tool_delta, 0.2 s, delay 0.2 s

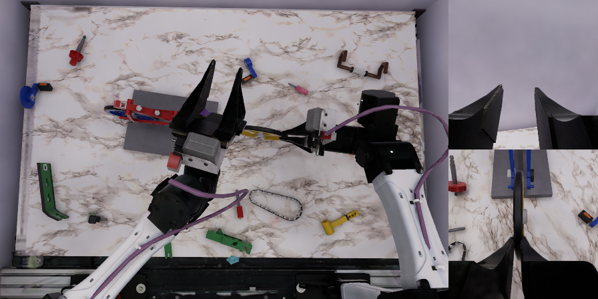R 146 683 91, -93 32 16, 17 -1 99, 10. L 4 444 151, 19 -49 85, 95 -11 -28, 34. Camera 853, 1 100 8, 100 -1 0

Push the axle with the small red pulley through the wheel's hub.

R503502499499500499490 L474443527498490518499
